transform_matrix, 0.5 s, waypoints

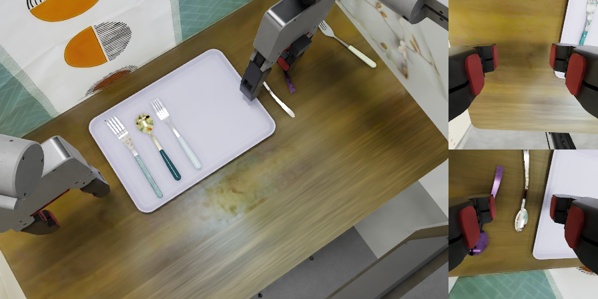R 520 -203 37, -2 21 -98, -12 97 21, 106. L 493 318 108, 0 0 -100, 0 -100 0, 106. Camera 222 128 1032, 20 -14 -97, -56 -83 0
right matrix: -0.992 -0.124 -0.019 0.520 -0.125 0.970 0.208 -0.203 -0.007 0.208 -0.978 0.037; gripper: 0.106
left matrix: 1.000 -0.004 0.004 0.493 -0.004 -1.000 0.002 0.318 0.004 -0.002 -1.000 0.108; gripper: 0.106

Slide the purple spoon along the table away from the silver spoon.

right matrix: -0.991 -0.131 -0.030 0.510 -0.135 0.971 0.198 -0.203 0.003 0.201 -0.980 0.036
left matrix: 1.000 -0.003 0.004 0.493 -0.003 -1.000 0.002 0.319 0.004 -0.002 -1.000 0.108
